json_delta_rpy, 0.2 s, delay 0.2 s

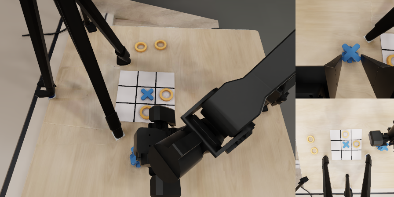R 307 190 65, 56 5 -82, 8 -100 0, 34. Camera 295 285 544, 3 -46 -89, -100 -7 0

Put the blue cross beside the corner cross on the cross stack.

{"arm": {"position": {"x": 0.1, "y": 0.0, "z": -5.7}, "grip": 0.00}}
